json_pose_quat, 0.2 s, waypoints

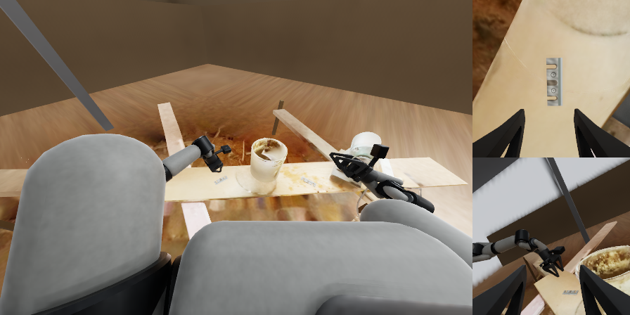R 411 -314 323, 45 84 29, 85 -31 -43, 49. L 521 161 119, 17 -22 -96, -83 -56 -2, 45. Base. Camera 63 58 679, 69 0 -72, 0 -100 0
{"right": {"position": [0.411, -0.314, 0.323], "rotation": [0.561, -0.567, -0.178, -0.576], "gripper": 0.049}, "left": {"position": [0.521, 0.161, 0.119], "rotation": [0.057, 0.873, -0.468, 0.126], "gripper": 0.045}, "base": [0.000, 0.000, 0.000]}

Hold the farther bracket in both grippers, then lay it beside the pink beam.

{"right": {"gripper": 0.050}, "left": {"position": [0.518, 0.169, 0.126], "rotation": [0.056, 0.875, -0.465, 0.123], "gripper": 0.046}}
